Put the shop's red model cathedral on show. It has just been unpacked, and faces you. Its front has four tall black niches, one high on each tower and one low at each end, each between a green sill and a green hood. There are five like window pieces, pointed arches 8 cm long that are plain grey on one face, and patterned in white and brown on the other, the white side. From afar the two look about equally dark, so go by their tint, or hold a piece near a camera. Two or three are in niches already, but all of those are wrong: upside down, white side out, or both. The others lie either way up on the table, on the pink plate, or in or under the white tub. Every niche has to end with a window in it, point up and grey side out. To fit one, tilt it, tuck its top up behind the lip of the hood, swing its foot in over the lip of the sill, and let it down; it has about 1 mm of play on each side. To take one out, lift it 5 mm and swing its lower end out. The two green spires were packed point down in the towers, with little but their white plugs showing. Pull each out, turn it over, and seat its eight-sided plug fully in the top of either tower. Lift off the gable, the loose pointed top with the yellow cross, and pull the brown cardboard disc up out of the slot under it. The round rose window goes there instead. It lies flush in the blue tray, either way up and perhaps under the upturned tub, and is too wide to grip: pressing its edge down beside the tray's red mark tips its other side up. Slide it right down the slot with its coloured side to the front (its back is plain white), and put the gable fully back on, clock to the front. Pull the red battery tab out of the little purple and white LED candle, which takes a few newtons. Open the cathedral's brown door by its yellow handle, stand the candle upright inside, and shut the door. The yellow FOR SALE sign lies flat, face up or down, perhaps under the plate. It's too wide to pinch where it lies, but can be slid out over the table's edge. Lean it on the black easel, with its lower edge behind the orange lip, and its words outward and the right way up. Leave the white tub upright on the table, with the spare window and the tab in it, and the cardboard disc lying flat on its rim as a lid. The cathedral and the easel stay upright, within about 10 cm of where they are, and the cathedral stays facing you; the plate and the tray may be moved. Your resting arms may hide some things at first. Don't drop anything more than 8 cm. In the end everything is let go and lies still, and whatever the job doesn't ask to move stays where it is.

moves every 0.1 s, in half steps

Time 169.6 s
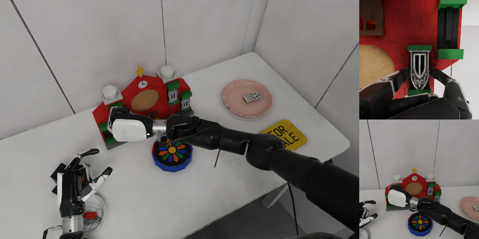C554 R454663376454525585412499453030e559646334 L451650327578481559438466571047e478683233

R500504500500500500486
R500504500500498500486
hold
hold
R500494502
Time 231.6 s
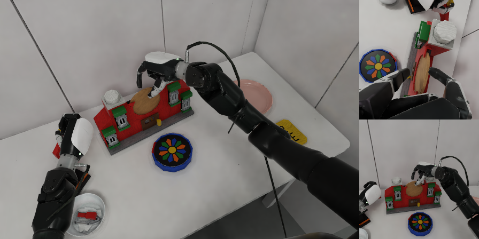C554 R476642385458588479432485571032e560638340 L410666365418525552554500584026e438647254

R494472527492510485500 L502538500
R493476519494510483500e450450495 L502518500
R499488524494516473500e443438492 L502506500
R494496513491514466500 Le508512499
R489490505497510465500 Le510514499
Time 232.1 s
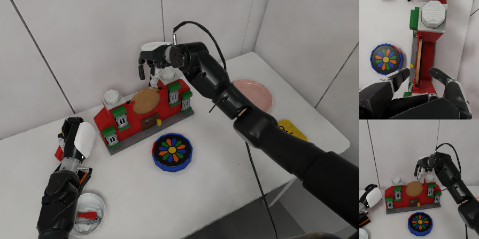C554 R477640391473594477439502579032e550625339 L411670365418524552554501584026e439649255

R494490501503508464500
R495494495508506461500 L502504498
R497498495511504463500
R497498495515502466500e450456465
R497504495511500479500e467488473
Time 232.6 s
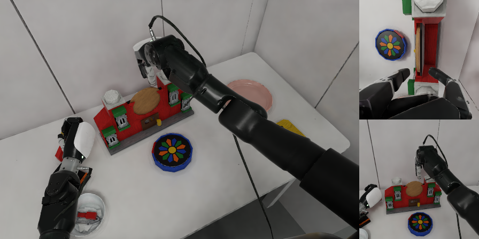C554 R478640393503599487447512584032e538611335 L410670365418525552553500585026e440650255

R488514484
R494520487
R503522494
R502522498
R502520498 Le508510499
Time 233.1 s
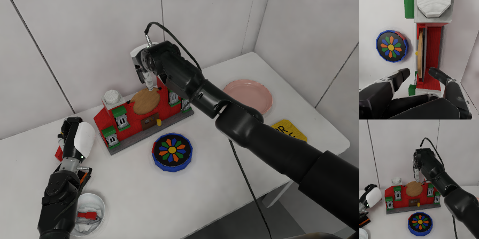C554 R476643391505599486446514583032e537612333 L410670365418525552553501585026e440650255

R502516498 Le508512499
R500510500e495516491
Re493512491
R493504491
R497504493
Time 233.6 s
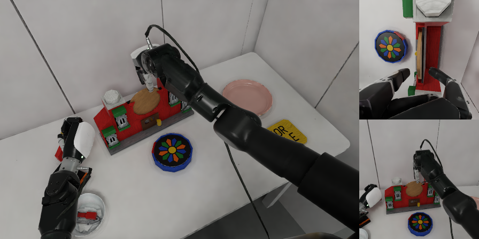C554 R476644391505599487447514583032e536614332 L410670365418525551553500585026e441651255

hold
hold
hold
hold
hold
L500508500500502498490
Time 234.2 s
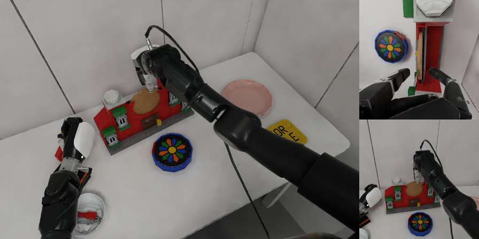C554 R477645390505599487446514583032e536615332 L411670365418525552554500584026e441651255

L498516500
L498520502500502498490
L496520501500502498490
L498512502500502498529
L498504502500500500529
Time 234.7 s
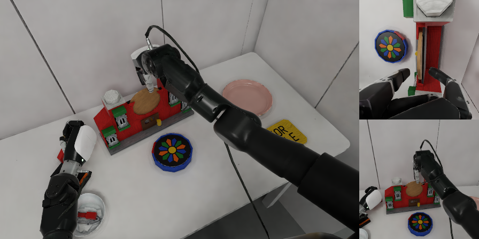C554 R477645390505599487446514583032e536615332 L411674365420527554556500583033e443652256

L498502500500500500517
L500498500500500500505
hold
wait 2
L507494491
L516490486
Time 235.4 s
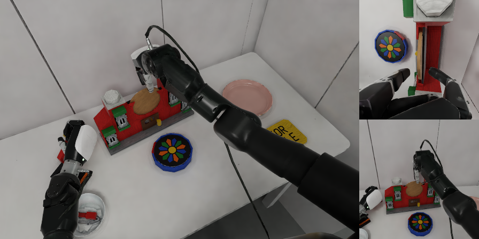C554 R477645390505599487446514583032e536615332 L412673365420526554556499583041e443652256

L521490483
L513498480
L509502479
L508500483
L508500485
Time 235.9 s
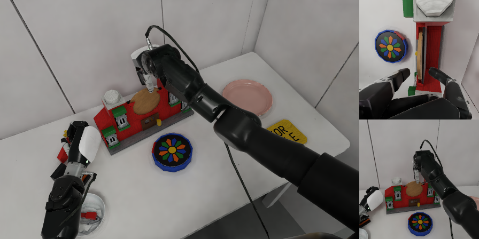C554 R477645390505599487446514583032e536615332 L416671362420526555556499583041e441654251

L508500485
L508500485
L504502488
L499504492
L497504495
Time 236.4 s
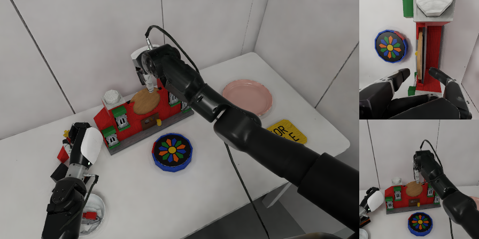C554 R477645390505599487446514583032e536615332 L418670360421526555557499582041e441654249

L497504495
L496504497
hold
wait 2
R500508498
R500516498500502502500
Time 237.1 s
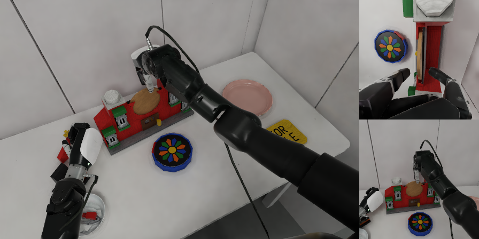C554 R477645391505599487446514583032e536615332 L417670360420526554556499583042e440654248

R500520498
R500516498
R500512498
R500512498
R500516498e492518487
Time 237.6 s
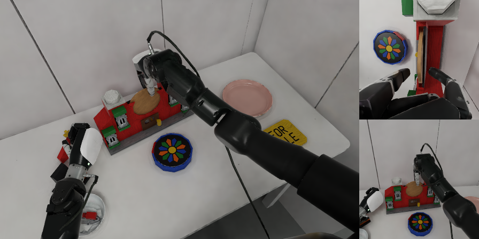C554 R478649391505599487447514584032e537618331 L417670360420526554556499583042e440654248

R499516496e490516484
R491514489493498503470
R493508491496498501470
R496500497500498502495
hold
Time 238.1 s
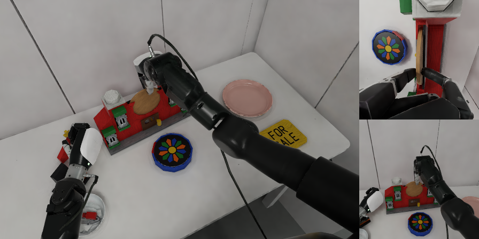C554 R478650390505599487447514584006e536620330 L417670360420526554556499583042e440654248

hold
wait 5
R500490500
R502478500498500500500
R502468500
R500462498
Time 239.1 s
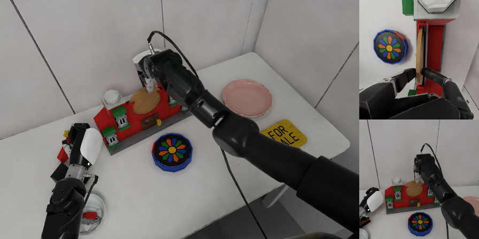C554 R478647390505599486447514583006e535618330 L417670360420526554556499583042e440654248

R498446498
R498432498
R498420498
R498416500
R500416500e485430492
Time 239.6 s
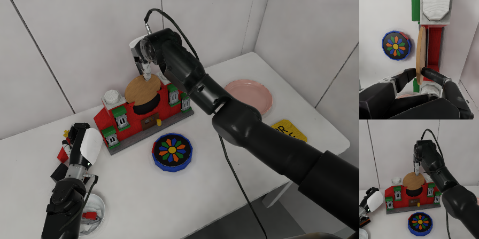C554 R477633390505599486446515583006e534608331 L417670360420526554556499583042e440654248

R502416502e487426490
R495446495
R496472497
R500492500
hold
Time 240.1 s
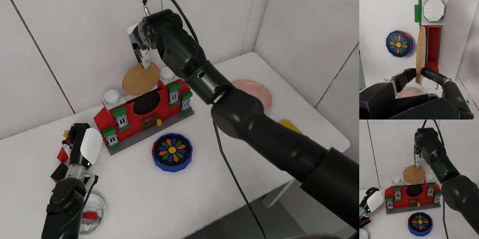C554 R477624390504599486447514583006e533600330 L417670360420526554556499583042e440654248

hold
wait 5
R486482500515492496500 L493474481513498492500
R472466500529486492500 L484448459527496484500
R466462497536482491500 L457454447525490479500
R465466493534482491500 L437476447515486478500
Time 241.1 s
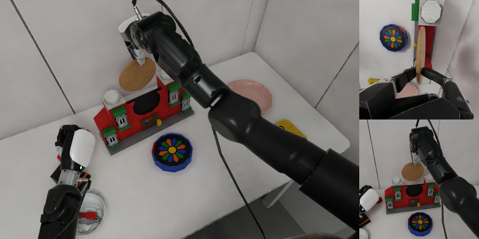C554 R473619390510600502440504580006e531601328 L414663354422529555552482583042e440656243

R475474494525486493500 L445492458509488481500
R477482493523486491500 L440504467503486480500
R473480494530484490500 L431514474501482476500
R477482493523488493500 L444510482501484482500e506506503
R472486486523486491500 L446514484501484480500
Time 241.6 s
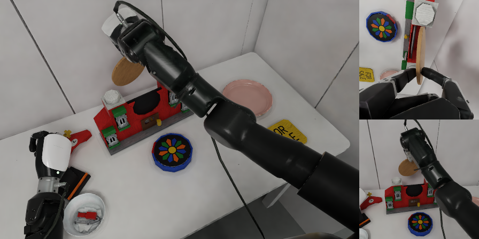C554 R468614388515596523431493572006e529604326 L399664348421540546537472588042e439656240

R469484488530482488500 L443518486502480472500
R460482480534478487500 L443524486503478466500
R459486476534478487500 L444524482505478466500
R460490472533476484500 L452522479507480467500
R460494470533476484500 L459526476507480467500
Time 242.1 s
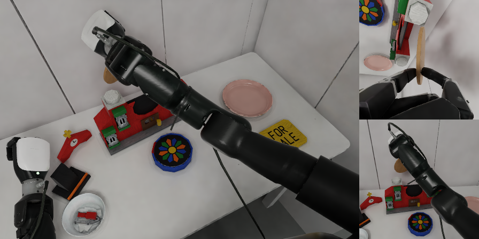C554 R460611384519584550419485556006e528609324 L387669343428559536513461591042e440657242

R462498468533476484500 L466530471507480467500
R460502466531476484500 L470532469509480467500
R461506464531476484500 L477538462511482467500
R463506462531476484500e509518507 L480542455511484465500
R463510460529476484500e512514512 L484548443511484467500
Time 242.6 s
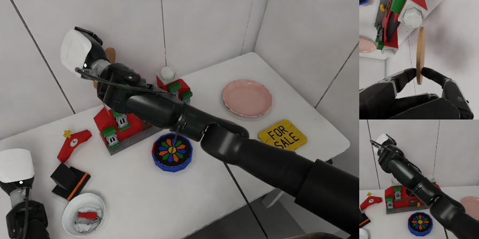C554 R451611376517567573407485534006e528615323 L380676335442575532487453587042e442660240

R467506463531476482500 L483550435511484467500
R482504481522484489500 L490538454507490479500
R483510475520484489500 L495522477501494492500
R478512471524480485500 L503510494
R471516460529476484500e516504518 L504502501
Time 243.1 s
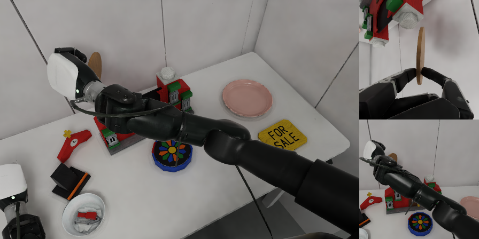C554 R445614369510550586402492516006e530618324 L378682327449580532477452584042e444663236

R472520456529474482500e517498521 L504502501
R478518458531474482500
R478520454531474482500
R479526449529474482500
R479532447527472482500e514490518
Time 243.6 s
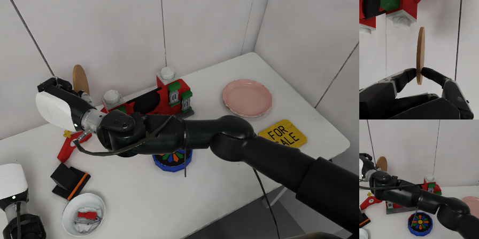C554 R439619358496528596400506494006e533619327 L378682328449580532477452584042e444663236

R483532447527472482500e515482520
R487528452529474482500
R489526448529472482500
R490532442527472482500
R494536441525472481500e508474513
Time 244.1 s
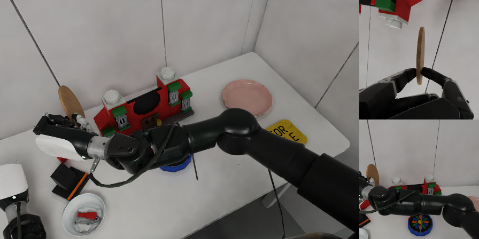C554 R436627345477510597406524475006e535616331 L378682328449580532477452584042e444663236

R494538441525470481500e504464513
R498534443529470482500
R502534442527470482500
R506540440525470481500
R510542441525470481500e499462504
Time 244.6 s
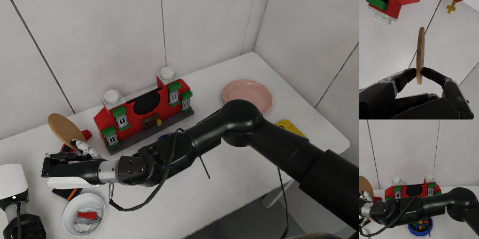C554 R436637332455497589420544461006e536612333 L378682328449580532477452584042e444663236

R514544443525470479500e496454501
R514540441527470480500
R518538442525470481500
R520542442523470481500
R526546445523470481500e489458490
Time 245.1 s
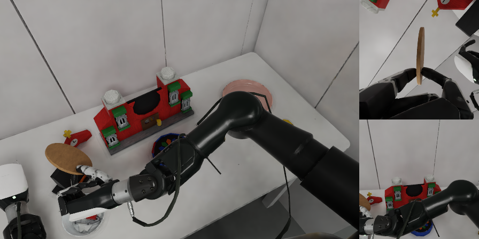C554 R440647318434490574439564454005e535604332 L378682328449580532477452584042e444663236

R528544447525470481500e486452486
R530540448525468479500
R532540446523468479500
R534540446525468481500
R535542450525470479500e480460473
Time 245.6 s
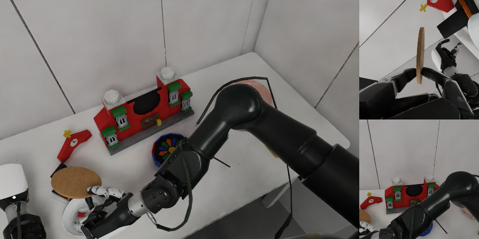C554 R447656308417490554461581456005e533596330 L378682328449580532477452584042e444663236

R537542453525470479500e476456468
R535536452525468481500
R534534458527468482500
R535532465527470482500
R532530472529472482500
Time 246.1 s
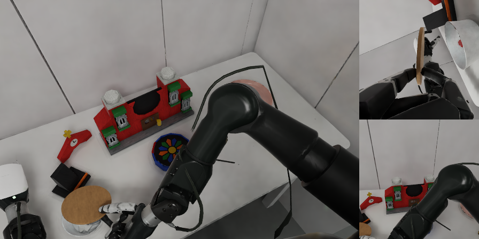C554 R454664299405495531484593468005e529589323 L378682328449580532477452584042e444663236

R530526476531472484500e472460452
R523522481532474486500e471460445
R518516484532472486500
R507516491530476490500
R498518500527482492500
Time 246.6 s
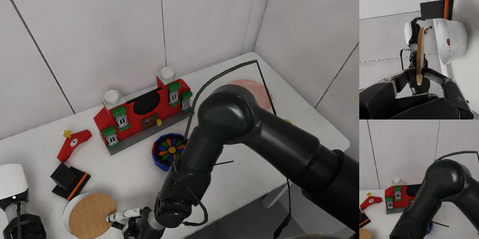C554 R458668295401500513498599487005e524582314 L378682328449580532477452584042e444663236

R494522501517490494500
R492520501506496499500
R494518501
R498520502
R498520500
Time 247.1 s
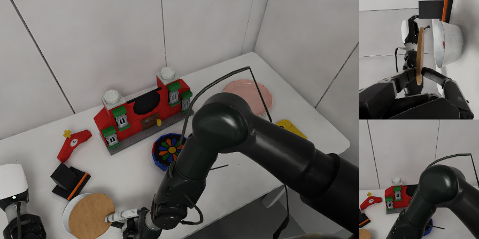C554 R456672296400500509500600495005e522584311 L378682328449580532477452584042e444663236

R496520499
R496516497
R498512498
R503508496
R503504496
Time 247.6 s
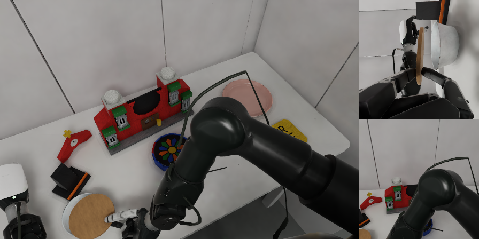C554 R455675297400500509500600495005e521587311 L378682328449580532477452584042e444663236

R503502496
R503502496
R503502496
R501502496
hold
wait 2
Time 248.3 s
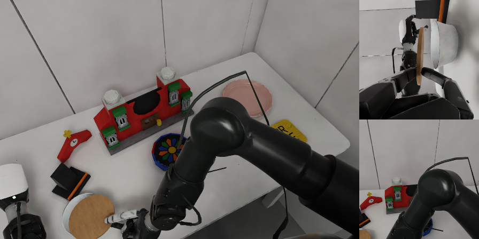C554 R456675296400501509500600495005e521587311 L378682328449580532477452584042e444663236

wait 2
R493510505502500498500
R485518508
R478524511504502499500
R478524511
R485528506
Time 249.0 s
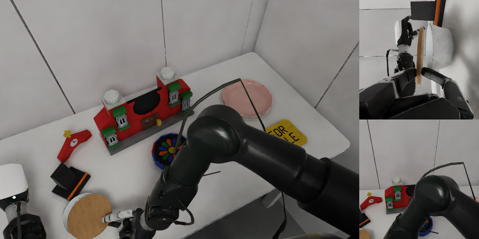C554 R452679298400502509501600497005e519591310 L378682328449580532477452584043e444663236

R492530503502502502500
R498522502500502502520
R500510498500502500520e504518513
R521500497500502500510e508502515
R544496490
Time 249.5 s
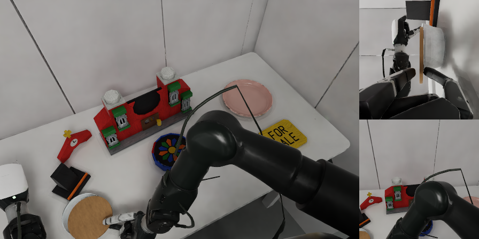C554 R454683297400501509501600498013e519595311 L378682328449580532477452584043e444663236

R537498493500502500483
R516500498500502498483
R499496506
R497494508
R497494506
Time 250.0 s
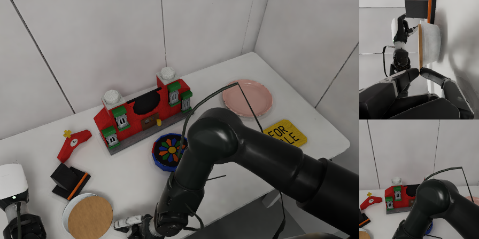C554 R458683295400502508502600498000e520594312 L378682328449580532477452584043e444663236

R497494506
R487502506
R479508509
R471510508
R471512504
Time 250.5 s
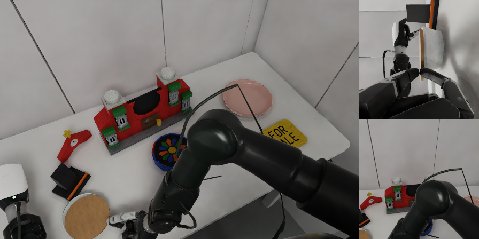C554 R454683298401501511501600498000e520595311 L378682328449580532477452584043e444663236

R471512502
R471510506
R482508501
R494504497
R528478486
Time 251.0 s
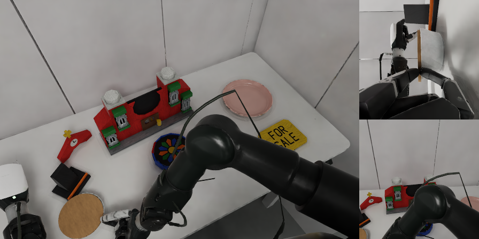C554 R450684299401501511501600498000e519597311 L378682328449580532477452584043e444663236

R558452478e514440514
R547460482
R521478497
R502492502
hold
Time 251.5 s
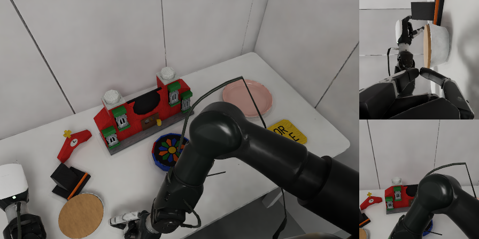C554 R456679297400502509502600498000e521591312 L378682328449580532477452584043e444663236

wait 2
R521498521499502494514 L518476501500504498500
R541498542498504486505 L538454501499506496500
R552494558499506480500 L548434503500508498500
R534494543500506486500 L530450500502506502500
R535492541500506488507 L534458501502506500500
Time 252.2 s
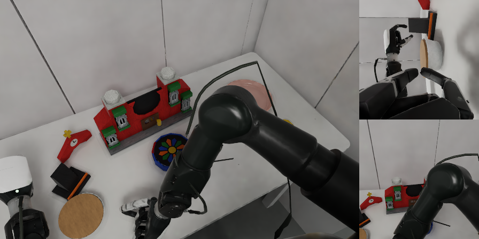C554 R464677305402512513512599497003e525585317 L387673329453581534479452585043e444664233

R542494544498504486507 L546462502499506496500
R553496552497506481505 L558452506499510496500
R535494541500504488500 L539460508502508500500
R533492539500504488505 L539462510502508500500
R541494540498504486505 L551468513501508496500
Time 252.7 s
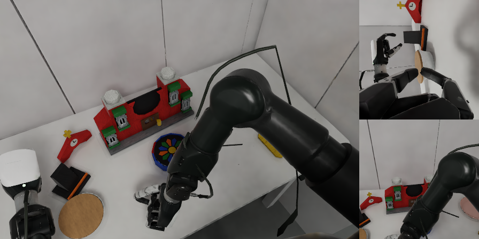C554 R473677314404524517524597495003e530579321 L398665330458584535482454587043e444664231

R550494547498506484500 L564460517501510494500
R537494542500506488500 L550466515503508496500
R537492540500506488506 L552470519503508496500
R544492543498504486506 L562472521501510494500
R553492554498506484505 L575470527501512494500
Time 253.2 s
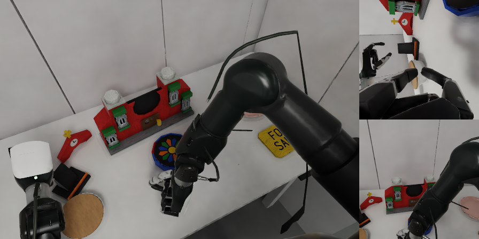C554 R483676324409536521535593492005e535574325 L411659333464586537486456588043e445664234

R537494542500506488500 L553474522503510496500
R535492539501506490507e533492527 L553480524503510496500
R542492542500506486507e538490532 L561486525501510494500
R551490554498508486506 L575486529501512492500
R535494537499506490500 L557486524503510496500
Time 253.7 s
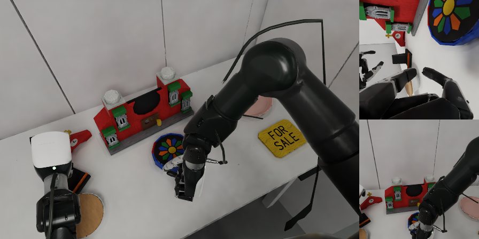C554 R494674334415546526545589489009e543571330 L424656338471587540491456589043e447665239

R535494539499506490506 L555490526503510496500
R544494543500506486506e535494525 L561496529501510494500
R553492552500508484505e544496530 L574498533499512492500
R535492541499508490500 L553496526501510496500
R533496535497508490500 L551500527501510496500e528512528
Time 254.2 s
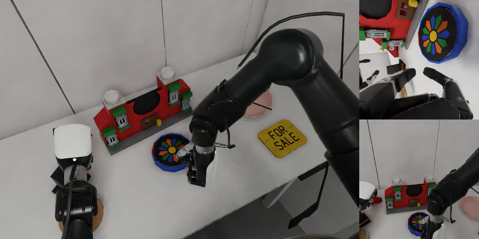C554 R504672343422556530554583486012e550569335 L437656344478588542496456590043e451667244

R541498540498508484500 L558510530501510494500e536516531
R552498550499508480500 L574514537501512492500
R533498539500506486500e525510520 L553510526501508494500
R513508524499504490500e515522520 L551512527499508494500
R500520514497506492500 L556516532499510494500
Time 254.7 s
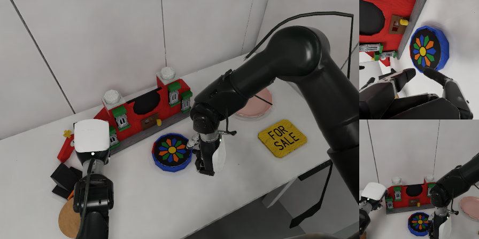C554 R511672351432565533563575482012e553570338 L450659349486589543500456590043e458669249

R498526514499506490500 L567520538501512494500
R499520510499502492500 L551514527501510496500
R493522507 L548516529501510496500
R487528506 L554520534501510494500
R483534506 L565526538501512494500
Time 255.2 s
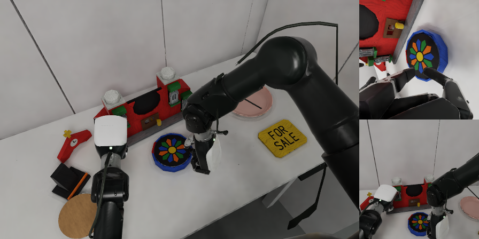C554 R509677354435567535565573481012e550576338 L462664356493590544504456590043e464671254

R490528501 L553520528499510496500
R498516500 L549520527499508496500
R502506498 L554524534501510494500
R502504500 L563528539501512494500
L549522527499510496500
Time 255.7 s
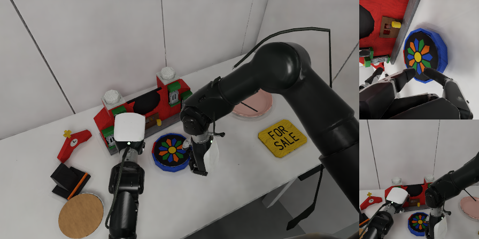C554 R508679354435568535565573480012e549578339 L472669363499590544509456590043e469672258

L547520525499508496500
L545520527501508496500
L545522527501508496500
L541520522501508496500
L530514518501506496500
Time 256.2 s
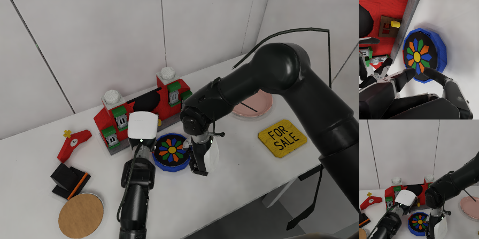C554 R508679354435568534566573481012e549579339 L482674368505590543512456589043e474672261

L517516510
L507518505
L504518501
Re507504505 L502518500
Re507504505 L502520500
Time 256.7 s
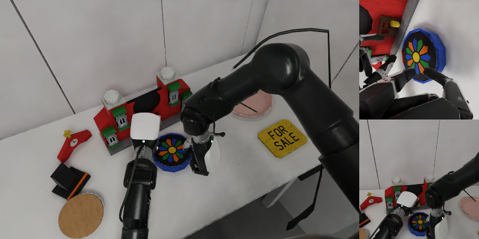C554 R508680353435568533567572481012e549579339 L484678369507590544513456589043e475673261

L502520500
L502520498
L502514498
L502506500
hold
